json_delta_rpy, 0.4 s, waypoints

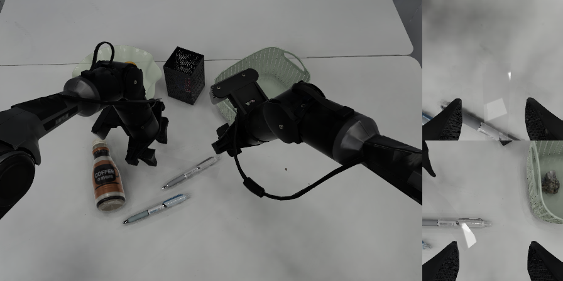R 359 -59 155, 40 27 -88, 55 -83 0, 53. L 376 107 53, -6 -17 -98, 95 -30 -1, 50. Camera 22 -14 695, 51 0 -86, 1 -100 0

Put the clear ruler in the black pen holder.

{"right": {"position": {"x": 0.0, "y": -0.1, "z": -0.2}, "grip": 0.55}, "left": {"position": {"x": 1.1, "y": -1.7, "z": -15.4}, "rotation": {"roll": -0.2, "pitch": -0.7, "yaw": -0.1}}}
